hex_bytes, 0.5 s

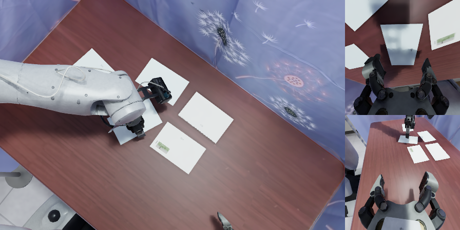R 85 852 -122, -59 35 73, 78 0 63, 100. L -103 913 167, 0 100 0, 48 0 -88, 99. Camera 956, 1 98 19, 100 -1 0

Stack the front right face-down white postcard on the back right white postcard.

840902A6A82845F7372B185E6306056FFB1D8F32AF
